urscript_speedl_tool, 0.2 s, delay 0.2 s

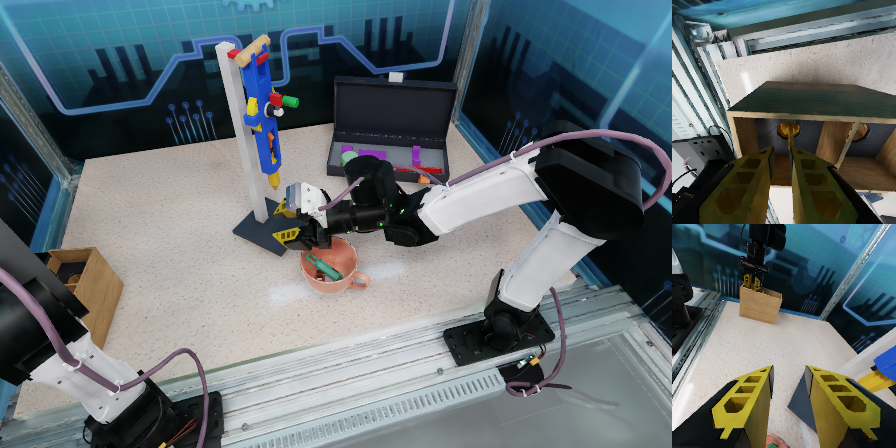R -100 510 447, -97 24 6, -3 -36 93, 34. L -477 565 310, -1 100 0, -11 0 99, 16. Camera 694, 0 75 66, 100 0 0

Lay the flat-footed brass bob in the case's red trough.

speedl(in_tool([0.000, 0.000, 0.000, 0.00, 0.00, 0.00]), a=5) # right
rq_move(162) # right
speedl(in_tool([0.007, 0.006, -0.003, 0.00, 0.00, 0.00]), a=5) # left
rq_move(207) # left
